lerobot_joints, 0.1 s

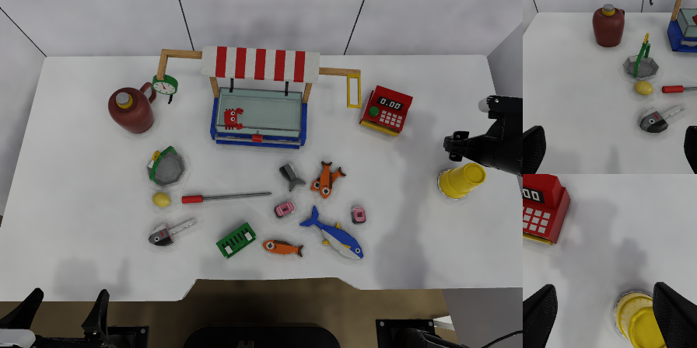R joints -19 88 -69 7 44 -15, 381 -410 153, 51 -6 -86, -11 -99 1, 69. L joints -2 1 -30 0 63 -1, 110 303 195, 86 -4 -51, -3 -100 2, 100. Camera 127 2 757, 31 -1 -95, -2 -100 0
{"right_j1.pos": -18.6, "right_j2.pos": 87.7, "right_j3.pos": -68.8, "right_j4.pos": 7.3, "right_j5.pos": 44.3, "right_j6.pos": -15.3, "right_grip.pos": 69, "left_j1.pos": -2.0, "left_j2.pos": 0.6, "left_j3.pos": -29.8, "left_j4.pos": 0.3, "left_j5.pos": 62.9, "left_j6.pos": -1.1, "left_grip.pos": 100}

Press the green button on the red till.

{"right_j1.pos": -14.6, "right_j2.pos": 92.5, "right_j3.pos": -76.3, "right_j4.pos": 7.3, "right_j5.pos": 48.8, "right_j6.pos": -16.7, "right_grip.pos": 63, "left_j1.pos": -2.0, "left_j2.pos": 0.6, "left_j3.pos": -29.8, "left_j4.pos": 0.3, "left_j5.pos": 62.9, "left_j6.pos": -1.1, "left_grip.pos": 100}
